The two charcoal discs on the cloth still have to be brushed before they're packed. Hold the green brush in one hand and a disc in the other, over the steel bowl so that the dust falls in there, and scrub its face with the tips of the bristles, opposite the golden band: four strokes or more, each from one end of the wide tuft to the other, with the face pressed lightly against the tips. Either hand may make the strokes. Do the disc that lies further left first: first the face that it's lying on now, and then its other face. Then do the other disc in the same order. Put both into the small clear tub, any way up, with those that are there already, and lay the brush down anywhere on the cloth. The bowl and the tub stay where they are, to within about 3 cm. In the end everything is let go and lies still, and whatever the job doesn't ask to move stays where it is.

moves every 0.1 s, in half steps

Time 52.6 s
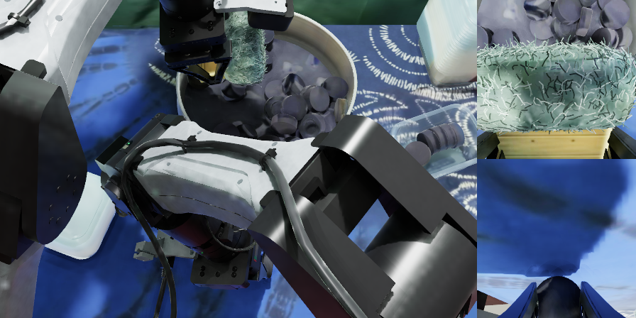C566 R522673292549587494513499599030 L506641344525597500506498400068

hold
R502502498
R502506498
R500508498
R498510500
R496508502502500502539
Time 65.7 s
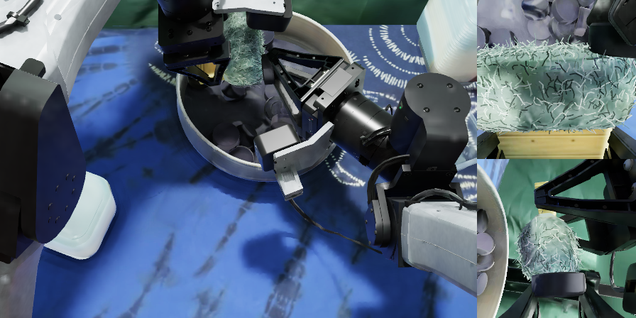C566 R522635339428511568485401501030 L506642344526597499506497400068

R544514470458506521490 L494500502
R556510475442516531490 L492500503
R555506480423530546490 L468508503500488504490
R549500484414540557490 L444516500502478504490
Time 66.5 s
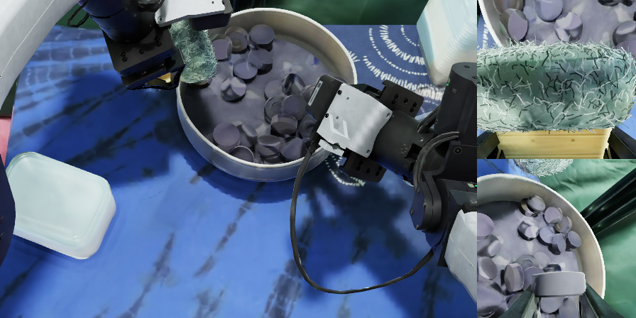C566 R537644332444548567544448573030 L488648346527595517541505409068

R563500505412586557490 L346592476494370496490
R562500503414592553490 L353602472491368493490
R564500503418596551490 L377608472491388491490
R566506503419600547490 L399610470491406493490
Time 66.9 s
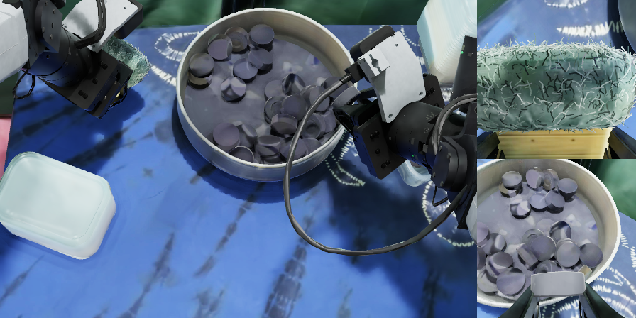C566 R544644332456566562578493563030 L471660346519593533582504443068

R566516499423604542490 L431592471490436497490
R564516497425608536490 L454574472488458499490
R566516497428612530490 L466556477488476503490
R566514499432614526490 L470552474486484505490
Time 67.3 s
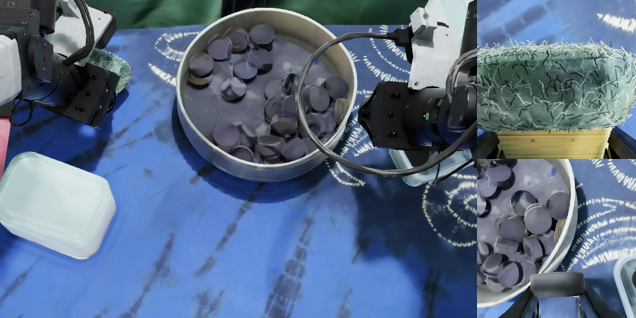C566 R552648330471584546596527511030 L465668346515591538593500464068

R568516497435616517490 L472550474486488505490
R568516493439618513490 L474548474486488505490
R568516493442618503490 L474546472486490505490
R567514491446618496490 L474544472487490507490
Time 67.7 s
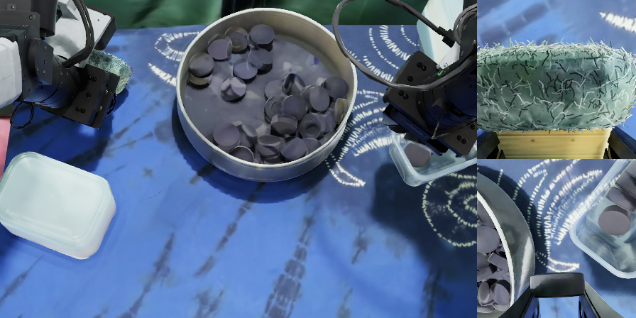C566 R561651329486597520579523443030 L465669346515591538594500465068

R564512493455606490490 L474542474487492507490
R557512491463594487490 L474542474487492507490
R546516492473570488490 L478534480488492505490
R535520491481552489490 L485520487492494505490
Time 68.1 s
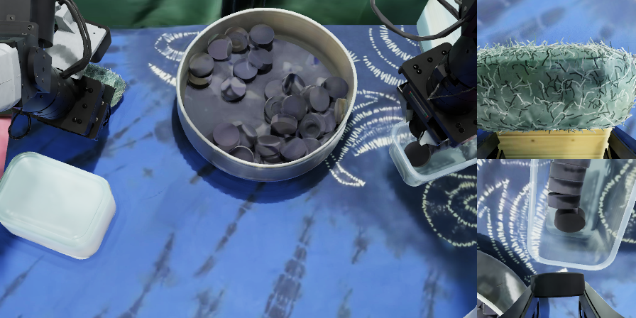C566 R567653329497600504548505412030 L463673343512593534595500468068

R525514490489532493490 L494508494
R519506490494518494490 L498502496
R515500491496510496490 L500502496
R513500491496506496490
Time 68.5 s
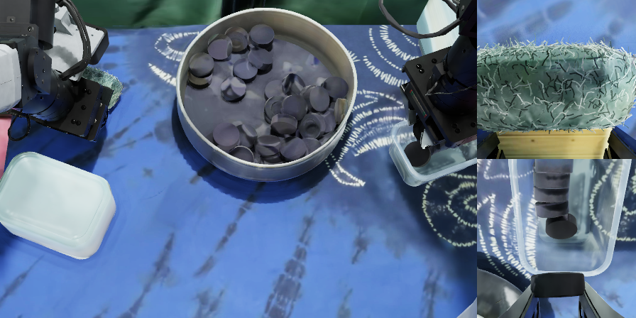C566 R569655329499600502540503408030 L462674343510594534595501469068

R511500491496504498490
R511500491
R509500493
R506500498
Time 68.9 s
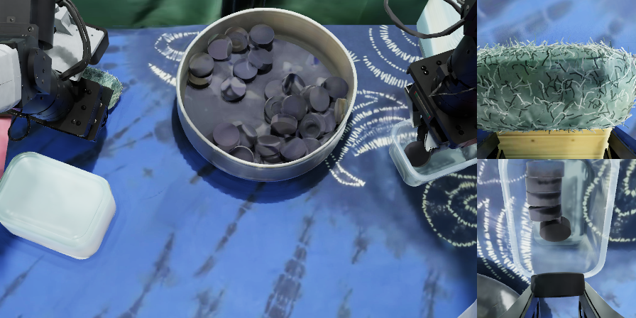C566 R570655328500600501538501407030 L462674342510594534595501469068

hold
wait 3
R500508500
R500516500
R500540498
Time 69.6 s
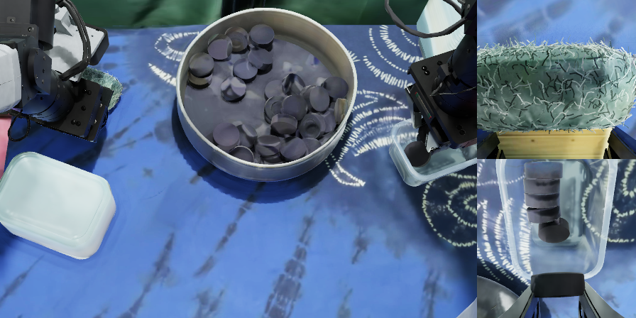C566 R570655328500600500538500407030 L462674342510594534595500469068

R500562496
R497574486
R496574478492500501490
R496552480494500500490
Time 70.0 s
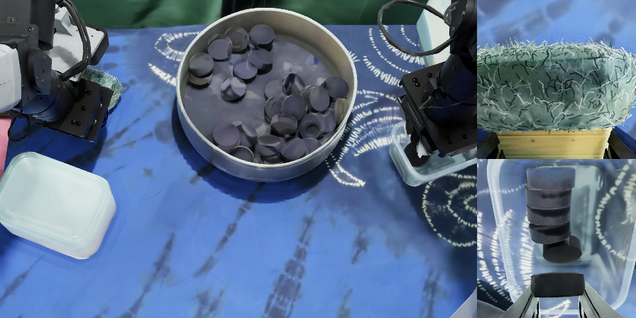C566 R571664330500600502538502407030 L462674342510594534595500469068

R496536480494500500490
R497522484
R495520486
R495518484496498500514
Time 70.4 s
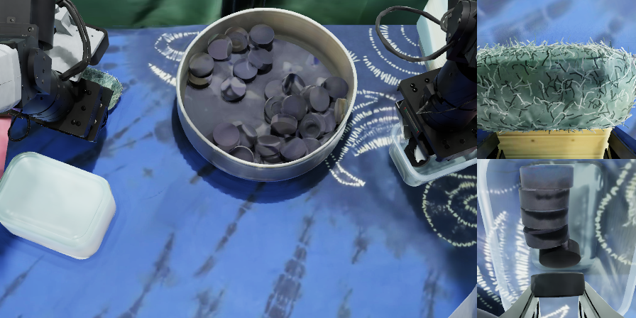C566 R571666329500600502538502407030 L462674342510594533595500469068

R495518484496498500513
R497518484496498500511
R497516484
R497512488
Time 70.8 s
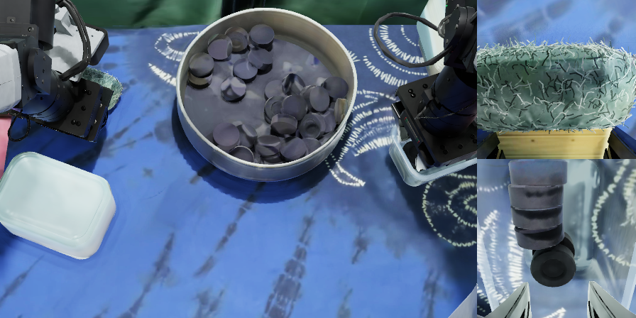C566 R570667328500600501538501407041 L462674342510594533595500469068

R498506494
hold
hold
hold
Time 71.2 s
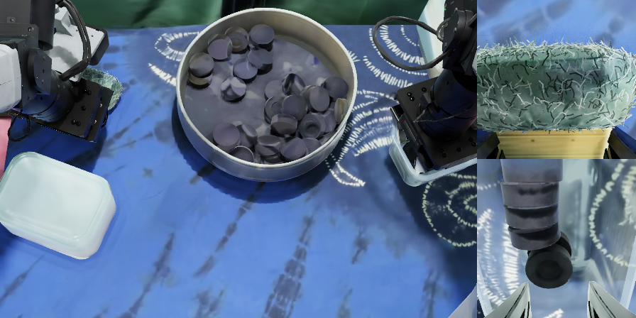C566 R570668327500600500538500407041 L462674342510594533595500469068

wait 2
R500486504 L500502502
R500474506 L500506500
R501436510 L500506500500502500530
R504400522 L500506500500500500530
R507386532510502499500 L500490502500500500524
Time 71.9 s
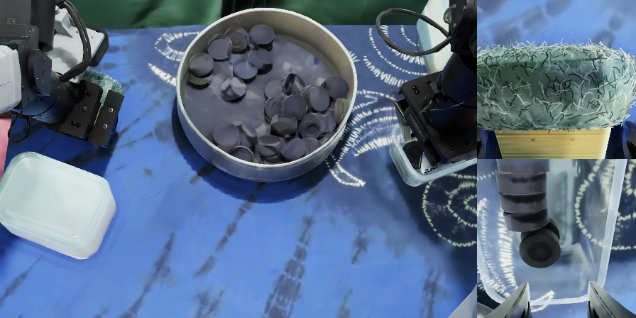C566 R570661326499600494538495408041 L462674342510594533595500469096

R506386530514502497500 L500478502
R504414522514500497540 L500440504
R501438518514500499540 L499398516508500499500
R501458514512502499536 L501372532516500501500
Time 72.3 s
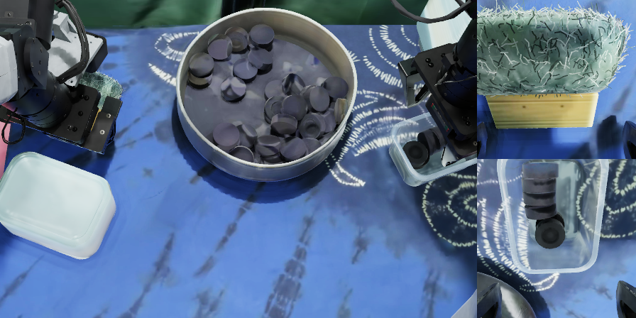C566 R570652328500600496538497408081 L462673337510596524595497469096

R501464512510500499518 L499366540522500500500
R501466512510500499508 L499404532518500501500
R501466512510500499500 L500436526514502499500
R501466512510500499500 L500458520512500499500
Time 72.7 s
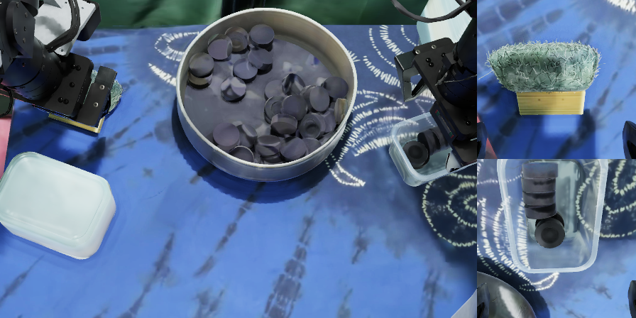C566 R570652328500600496538497408098 L462659340510595529595499469096

R501466512510500499500 L500464520512500499500
R501472510510500499500 L500466520512500501500
R498482506506500500500 L500466520512500501500
R498492502 L500466520512500501500
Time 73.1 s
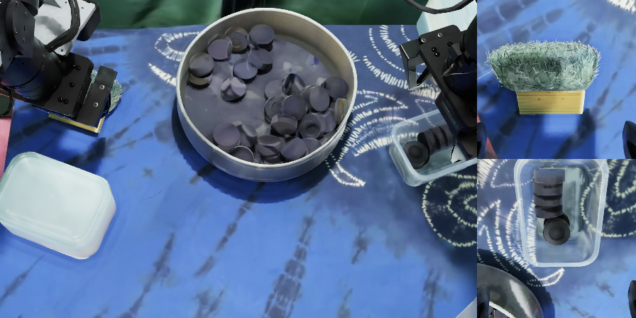C566 R571648329501600501538500408098 L462659340510595529595499469096

L500466520512500499500
L499468518510500499500
L499478514508500499500
L498490506
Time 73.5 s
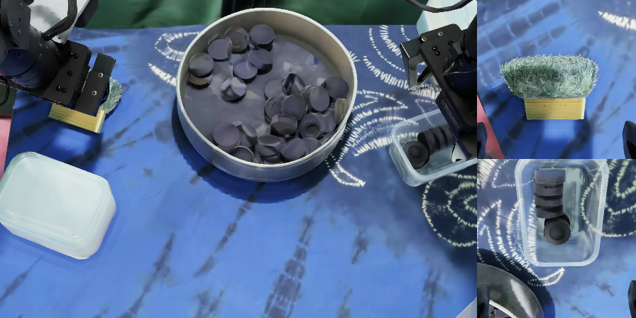C566 R571648329501600501538500408098 L462655342510594533595500469096

hold
hold
hold
hold
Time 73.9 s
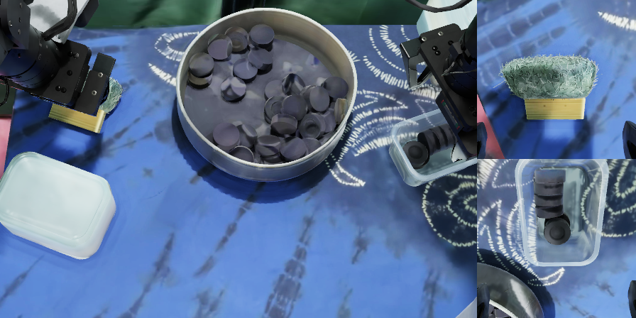C566 R571647329501600501538500408098 L462655342510594533595500469096

hold
hold
hold
hold
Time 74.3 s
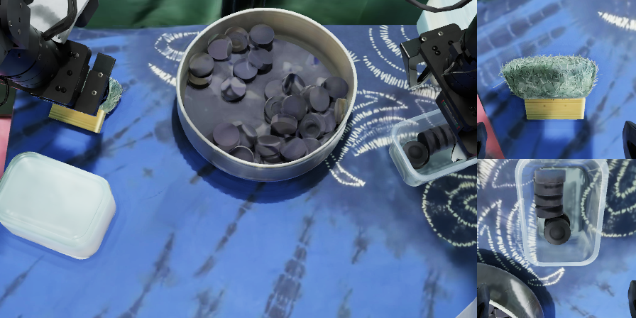C566 R571647329501600501538500408098 L462655342510594533595500469096

hold
hold
hold
hold
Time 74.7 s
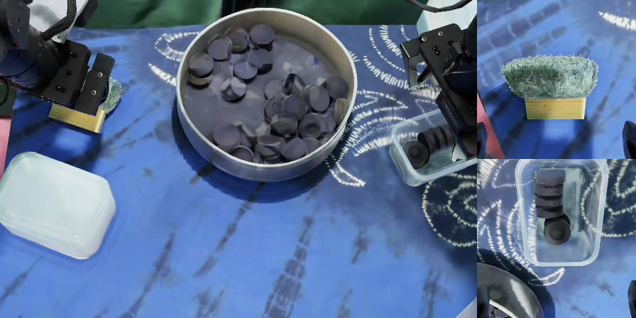C566 R571647329501600501538500408098 L462655342510594533595500469096

done
